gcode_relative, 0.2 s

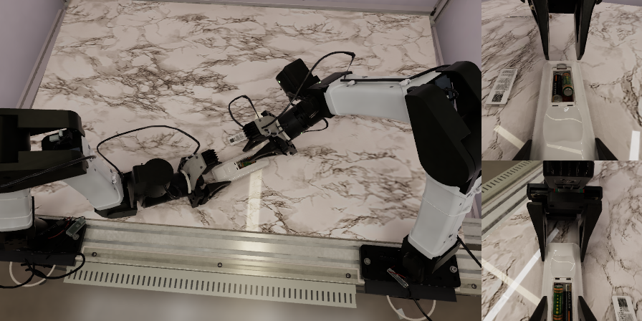R 209 -53 63, -41 73 -54, 86 51 4, 26. L 174 13 13, 46 -81 -37, -87 -50 1, 51. Camera -104 -57 716, 41 4 -91, 8 -100 0

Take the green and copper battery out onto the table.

T1 G91 G1 X-0.7 Y3.1 Z-4.4 A-0.1 B0.2 C0.3 S24.7
T2 G91 G1 X0.0 Y0.0 Z0.0 A0.0 B0.0 C0.0 S10.2
